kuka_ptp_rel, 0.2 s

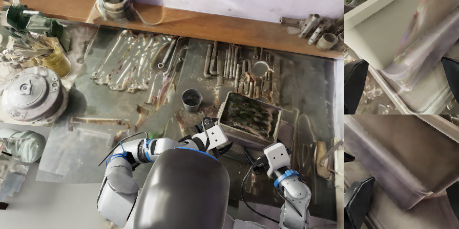R joints 6 -35 -17 -38 20 34 42, 273 -166 99, 76 55 -35, 63 -74 24, 75. L joints -43 27 -43 -39 -58 63 43, 277 -60 100, 72 -60 -35, -68 -69 -25, 76. Camera -10 17 740, 42 12 -90, 29 -96 0

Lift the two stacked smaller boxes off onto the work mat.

R: PTP_REL {A1 -2.02, A2 -0.49, A3 -1.13, A4 -1.58, A5 1.36, A6 2.77, A7 -0.05}
R: GRIP(68.2)
L: PTP_REL {A1 -0.91, A2 -1.00, A3 2.53, A4 -0.62, A5 -1.91, A6 1.68, A7 0.79}
L: GRIP(67.7)
